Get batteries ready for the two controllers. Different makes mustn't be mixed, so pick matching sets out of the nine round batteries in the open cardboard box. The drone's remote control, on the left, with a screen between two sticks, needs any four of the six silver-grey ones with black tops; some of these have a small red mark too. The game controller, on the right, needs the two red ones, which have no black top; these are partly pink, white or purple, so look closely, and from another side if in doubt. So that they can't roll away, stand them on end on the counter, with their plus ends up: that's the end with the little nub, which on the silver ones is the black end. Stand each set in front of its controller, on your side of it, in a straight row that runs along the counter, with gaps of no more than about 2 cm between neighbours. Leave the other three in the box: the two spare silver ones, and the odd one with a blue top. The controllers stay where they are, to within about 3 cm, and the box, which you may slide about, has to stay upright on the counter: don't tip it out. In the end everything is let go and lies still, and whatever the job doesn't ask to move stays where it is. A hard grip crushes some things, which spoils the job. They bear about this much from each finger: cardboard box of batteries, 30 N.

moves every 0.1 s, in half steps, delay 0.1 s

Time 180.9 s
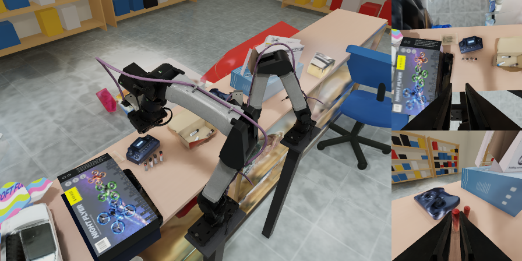C541 R542701538495512599600498505012 L453641414470590531569498573023

hold
R500504500
R501508501
R504510501
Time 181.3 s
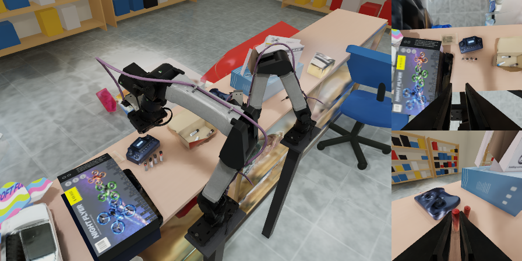C541 R542702538495512599600499505012 L453641414470590531569498573023

R506512503
R504510501
R504512501
R504512501
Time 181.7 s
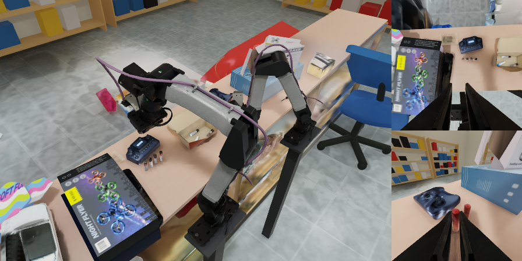C541 R542703538495512599600500505012 L453641414470590531569498573023

R503512500
R503510500
R503510500
R503510500
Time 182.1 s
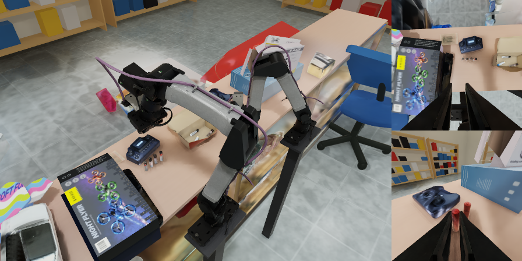C541 R542704538496512599600501504012 L453641414470590531569498573023

R503512500500496494490
R503512500499496493490
R501512499499496493490
R500500500500500500490
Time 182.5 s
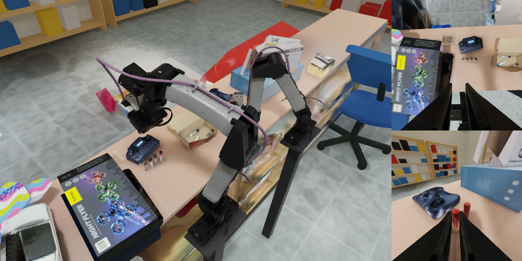C541 R542704538496510599600503504012 L453641414470590531569498573023

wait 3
R503498497497496494490
R504496496496494487490
R504496496496494487490
R504498496496494490490
